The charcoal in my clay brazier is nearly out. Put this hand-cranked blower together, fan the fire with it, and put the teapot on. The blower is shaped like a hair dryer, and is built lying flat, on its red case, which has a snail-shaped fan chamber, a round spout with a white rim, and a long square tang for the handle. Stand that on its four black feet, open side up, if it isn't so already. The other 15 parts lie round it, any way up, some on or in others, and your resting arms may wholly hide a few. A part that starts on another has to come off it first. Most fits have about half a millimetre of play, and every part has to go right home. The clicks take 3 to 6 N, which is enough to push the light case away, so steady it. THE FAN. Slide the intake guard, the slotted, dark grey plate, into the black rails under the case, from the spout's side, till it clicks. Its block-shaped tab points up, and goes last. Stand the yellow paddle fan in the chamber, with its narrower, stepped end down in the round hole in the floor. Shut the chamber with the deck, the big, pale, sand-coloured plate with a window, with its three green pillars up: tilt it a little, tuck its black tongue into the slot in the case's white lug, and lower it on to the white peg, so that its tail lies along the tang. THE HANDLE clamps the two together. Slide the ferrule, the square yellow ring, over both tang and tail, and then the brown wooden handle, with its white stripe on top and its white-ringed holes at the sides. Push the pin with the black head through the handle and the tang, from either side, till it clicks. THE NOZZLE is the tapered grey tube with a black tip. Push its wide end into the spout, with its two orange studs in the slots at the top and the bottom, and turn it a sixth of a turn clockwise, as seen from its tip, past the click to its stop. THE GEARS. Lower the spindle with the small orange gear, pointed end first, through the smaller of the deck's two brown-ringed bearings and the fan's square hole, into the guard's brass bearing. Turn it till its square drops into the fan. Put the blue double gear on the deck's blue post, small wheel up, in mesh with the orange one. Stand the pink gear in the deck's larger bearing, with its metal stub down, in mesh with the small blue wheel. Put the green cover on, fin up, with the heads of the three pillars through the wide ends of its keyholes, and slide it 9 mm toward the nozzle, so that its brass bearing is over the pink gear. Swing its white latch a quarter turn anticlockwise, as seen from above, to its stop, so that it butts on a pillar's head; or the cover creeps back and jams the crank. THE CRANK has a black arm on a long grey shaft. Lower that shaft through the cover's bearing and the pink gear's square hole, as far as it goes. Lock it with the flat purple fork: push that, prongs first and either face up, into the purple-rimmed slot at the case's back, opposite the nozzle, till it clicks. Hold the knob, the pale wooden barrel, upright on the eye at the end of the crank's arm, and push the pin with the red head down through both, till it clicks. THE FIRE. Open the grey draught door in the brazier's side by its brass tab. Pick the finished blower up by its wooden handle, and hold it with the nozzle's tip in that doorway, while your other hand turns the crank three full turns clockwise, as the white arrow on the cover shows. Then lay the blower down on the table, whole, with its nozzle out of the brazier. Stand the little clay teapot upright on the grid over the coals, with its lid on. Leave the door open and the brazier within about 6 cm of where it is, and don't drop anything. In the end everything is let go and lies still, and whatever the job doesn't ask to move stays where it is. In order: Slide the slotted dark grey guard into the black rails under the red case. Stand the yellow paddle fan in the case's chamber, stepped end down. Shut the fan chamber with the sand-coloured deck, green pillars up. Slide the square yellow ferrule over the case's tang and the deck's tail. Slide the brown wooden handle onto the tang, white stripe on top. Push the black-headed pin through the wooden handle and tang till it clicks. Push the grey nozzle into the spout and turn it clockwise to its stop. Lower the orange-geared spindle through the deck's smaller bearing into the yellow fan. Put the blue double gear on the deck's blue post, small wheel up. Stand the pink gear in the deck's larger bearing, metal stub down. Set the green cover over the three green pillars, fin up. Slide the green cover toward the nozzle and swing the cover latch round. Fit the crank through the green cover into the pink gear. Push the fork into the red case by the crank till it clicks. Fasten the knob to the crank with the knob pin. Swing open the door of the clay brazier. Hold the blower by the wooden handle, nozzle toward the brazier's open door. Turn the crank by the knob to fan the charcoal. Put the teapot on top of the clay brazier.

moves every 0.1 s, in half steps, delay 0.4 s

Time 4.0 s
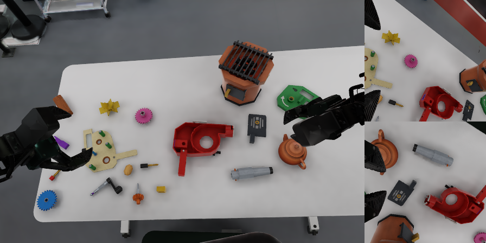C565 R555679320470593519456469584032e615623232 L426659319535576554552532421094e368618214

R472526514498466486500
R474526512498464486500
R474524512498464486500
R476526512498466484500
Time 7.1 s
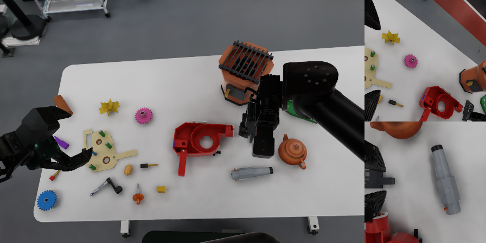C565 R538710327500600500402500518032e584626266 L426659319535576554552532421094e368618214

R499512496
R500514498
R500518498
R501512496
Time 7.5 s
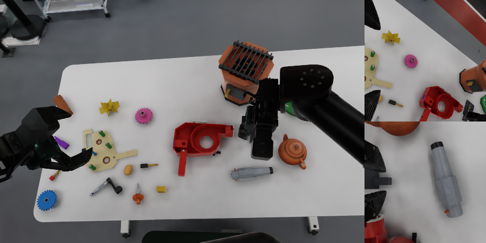C565 R538714327500600500402500518032e583626266 L426659319535576554552532421094e368618214

R499506496
R498502498500500500467
R500502498500500500467
R500502498500500500475
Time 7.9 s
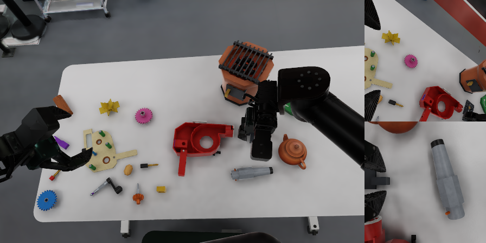C565 R538716327500600500402500518032e582627266 L426659319535576554552532421094e368618214

R500502498500500500487
R500502498500500500487
R500500498498500500487
hold
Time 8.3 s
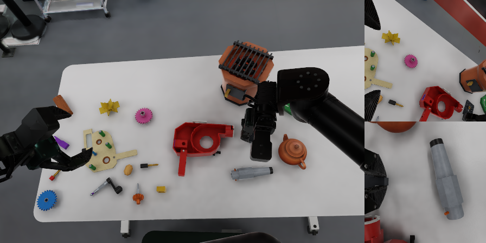C565 R538716327500600500401500517013e582627266 L426659319535576554552532421094e368618214

hold
hold
hold
R502476500504494499490 L528514502509510493460
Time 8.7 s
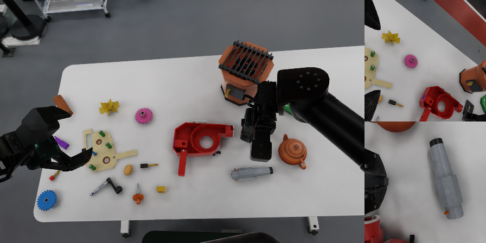C565 R537716327500600500402500517013e582627266 L426659319535576554552532421094e368618214

R502452500508490499490 L554526506518518487460
R497444504518482503490 L565544498516526486460
R497448508524474504490 L565546500516530490460
R498468502516482502490 L537534498509516495461
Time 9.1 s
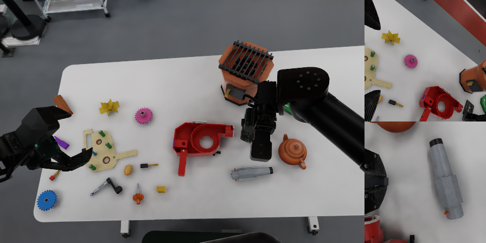C565 R538715326501600500401501516013e584627265 L428658321538574556550535421091e369619212

R496470499514482502490 L535532499506518499471
R498462502518474503490 L550528504514530500483
R500452500520466503490 L552536504514534504494
R500450502520466503490 L548538503511532506500
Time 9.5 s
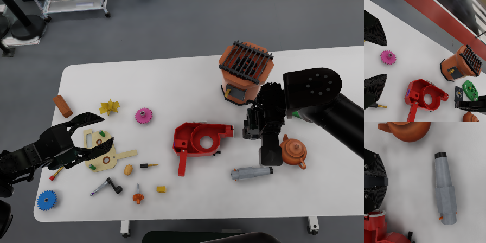C565 R538706326499599512400499502013e591624262 L439665321552564556539540417038e370623208

R500448502518466503490 L546530505513534510500
R500448500516464500490 L544530505512534512500
R503450494512462500490 L542526506512534514500
R504452488510462500490 L542524506510534514500
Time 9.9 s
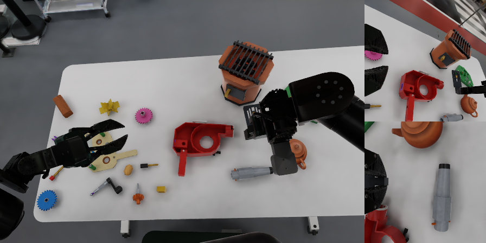C565 R538701326495598521401499483013e596622260 L449669322562560551522549415021e370621212

R509460481510464498490 L542518506512532516500
R510466475509464497490 L539516508512532516500
R511484469505462497490 L540516506512532516500
R511496467503462496490 L535516509511530518500
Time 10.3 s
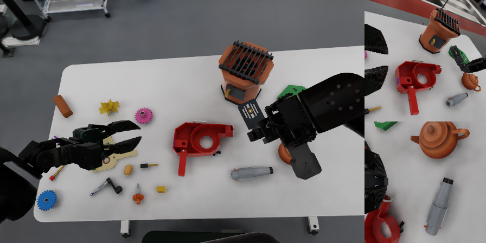C565 R538693324488595528409501458013e601618257 L457675322567562540496557418021e371622222

R509514469499462494490 L535514507511530520500
R508524473497462491490e512472498 L535512507511530520500
R503532478495464491490e507464507 L533514507511530520500
R506536487496464489490 L531514507511530520500
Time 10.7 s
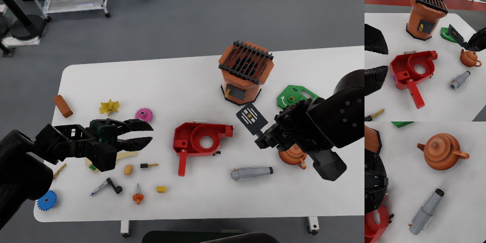C565 R541689317483595527426506433013e606614255 L465680323567569528467561428021e377630232

R504540490494464487490 L531512507511528522500
R500542490492464487490 L531512507510528524500
R497544491488464484490 L532512505510528524500
R501544496489466482490 L529512507512528524500
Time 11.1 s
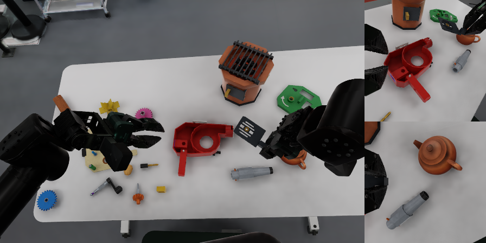C565 R543696313482596520447507416013e606610256 L471684324561577520444559442021e384635241

R502544502487468480490 L527512506512528524500
R504544503485470479490 L528512504512526524500
R500542514490480484490 L528512504512526526500
R498540524494488489490 L528512502512526526500
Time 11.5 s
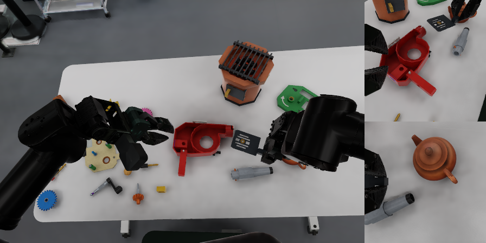C565 R543704312488599510467506406013e602607260 L476687324551585515426552457021e390636249

R499522518497494493490e471496520 L527512506512524526500
R501506508 L526512504512524528500
R501496506 L526512504512524528500
R497496504 L524514504512524528500
